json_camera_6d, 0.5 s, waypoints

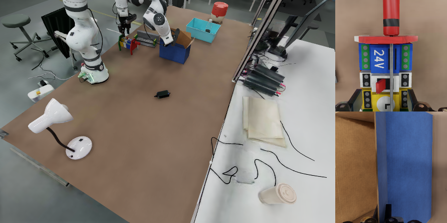R 13 -573 1244, 20 -5 98, -35 93 12, 7. L -369 -684 1334, -7 59 81, -45 71 -55, 61. Camera 858, 6 -58 -81
{"right": {"position": [0.013, -0.573, 1.244], "rotation": [0.915, 0.367, -0.168, -0.352, 0.929, 0.117], "gripper": 0.007}, "left": {"position": [-0.369, -0.684, 1.334], "rotation": [0.891, 0.398, -0.216, -0.449, 0.706, -0.548], "gripper": 0.061}}

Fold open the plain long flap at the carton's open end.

{"right": {"position": [0.011, -0.563, 1.246], "rotation": [0.916, 0.360, -0.176, -0.248, 0.855, 0.455], "gripper": 0.007}, "left": {"position": [-0.369, -0.684, 1.334], "rotation": [0.891, 0.398, -0.217, -0.449, 0.706, -0.548], "gripper": 0.061}}
